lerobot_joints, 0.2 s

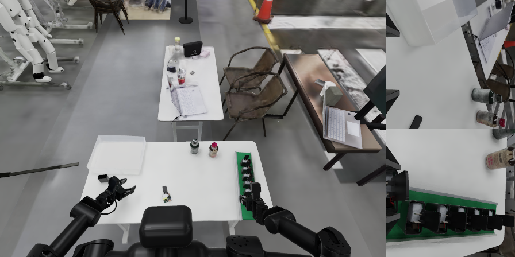R joints -44 -100 88 -125 -90 5 -22, 355 -411 135, 64 4 -77, 6 -100 -1, 56. L joints 8 58 -19 -104 44 14 -12, 462 272 107, 70 -50 -51, -59 -81 -1, 69. Camera -62 -56 1307, 62 -4 -78, -3 -100 3
{"right_j1.pos": -43.6, "right_j2.pos": -99.7, "right_j3.pos": 87.6, "right_j4.pos": -125.1, "right_j5.pos": -89.8, "right_j6.pos": 5.1, "right_j7.pos": -22.1, "right_grip.pos": 52, "left_j1.pos": 7.8, "left_j2.pos": 58.0, "left_j3.pos": -19.2, "left_j4.pos": -104.3, "left_j5.pos": 43.5, "left_j6.pos": 13.6, "left_j7.pos": -11.8, "left_grip.pos": 65}

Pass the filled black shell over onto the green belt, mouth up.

{"right_j1.pos": -42.9, "right_j2.pos": -99.4, "right_j3.pos": 88.5, "right_j4.pos": -123.8, "right_j5.pos": -91.6, "right_j6.pos": 3.2, "right_j7.pos": -24.0, "right_grip.pos": 14, "left_j1.pos": 9.6, "left_j2.pos": 57.4, "left_j3.pos": -16.9, "left_j4.pos": -103.2, "left_j5.pos": 44.0, "left_j6.pos": 13.7, "left_j7.pos": -11.1, "left_grip.pos": 66}
